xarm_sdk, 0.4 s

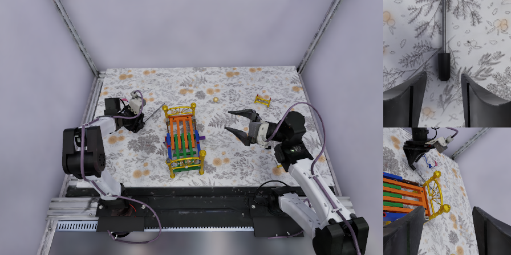R 228 -108 301, 23 97 3, 70 -19 69, 53. L 383 281 38, 57 -43 -70, -62 -78 -2, 39. Camera -180 10 949, 51 2 -86, 0 -100 -2
right.set_servo_cartesian([228.2, -108.2, 301.1, 87.6, -46.2, 168.3])
right.set_gripper_position(527)
left.set_servo_cartesian([383.0, 280.9, 38.3, -178.1, -45.5, -39.7])
left.set_gripper_position(393)

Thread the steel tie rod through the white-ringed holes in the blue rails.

right.set_servo_cartesian([228.2, -108.2, 301.2, 87.6, -46.2, 168.3])
right.set_gripper_position(531)
left.set_servo_cartesian([391.2, 278.0, 20.7, -179.3, -43.7, -37.4])
left.set_gripper_position(384)
